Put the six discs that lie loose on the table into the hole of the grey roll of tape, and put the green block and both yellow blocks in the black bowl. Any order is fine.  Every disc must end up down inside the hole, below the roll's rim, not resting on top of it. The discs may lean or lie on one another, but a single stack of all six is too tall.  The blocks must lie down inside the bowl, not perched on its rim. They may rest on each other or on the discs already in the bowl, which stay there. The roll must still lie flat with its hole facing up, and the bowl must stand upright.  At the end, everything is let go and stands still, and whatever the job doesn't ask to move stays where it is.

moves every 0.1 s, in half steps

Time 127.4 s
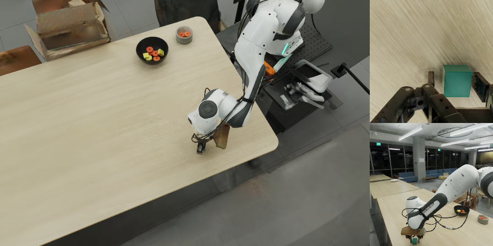C563 R520823387499600500477500403051e583698470

hold
hold
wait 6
R502498500500500498460
R502498500500500498460
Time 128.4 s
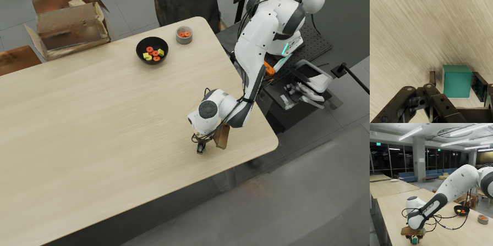C563 R520823387499600500477500403043e583698470

R502498500500500498460
R502498500500500498462
R500498500500500498468
R500498502500500498468
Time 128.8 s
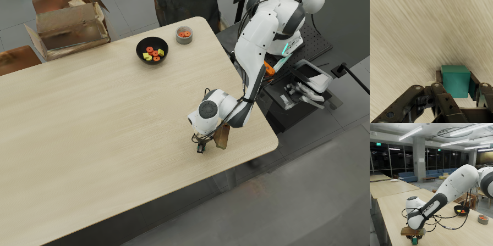C563 R520823387499600500477500403032e583698470

R500484502500500498468
R500468502
R498432509
R497398515
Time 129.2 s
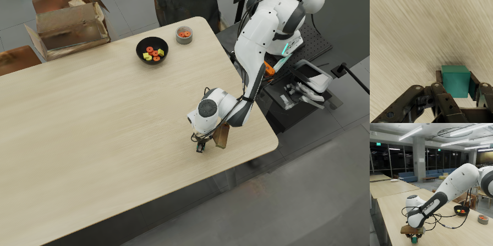C563 R519821386499600499477499403032e583697470

R487384550502494498490
R476386583502490498490
R458416631504486499490
R449444665504482499490
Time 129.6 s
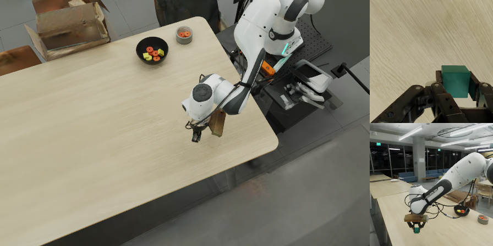C563 R514805391499600498478498402032e583688476

R443470685506480499490
R442484689504478499490
R441492685502476502490
R444494681500476502490
